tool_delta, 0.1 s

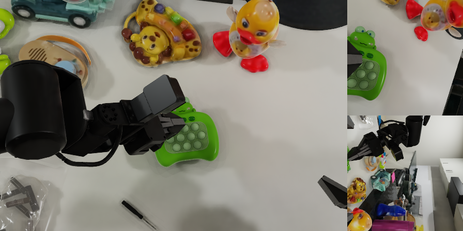R 223 701 177, -84 9 54, 54 0 84, 106. L 2 876 251, 60 76 24, 38 0 -92, 0. Camera 954, 0 96 29, 100 0 0

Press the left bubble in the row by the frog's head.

R500500500500500500501 L491500509500499500500
